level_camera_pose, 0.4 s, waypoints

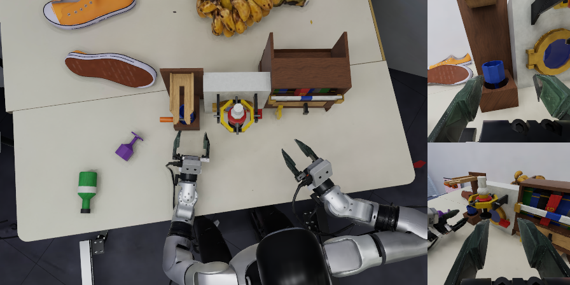R 193 901 167, -59 9 80, 81 0 59, 38. L -59 1026 231, 9 -14 99, 99 15 -7, 68. Camera 1106, 0 98 20, 100 0 0
R548725292441509580581500559038 L485756308509486599599515493068

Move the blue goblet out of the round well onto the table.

R548725292441509580581500559039 L481759313501486599600499499068
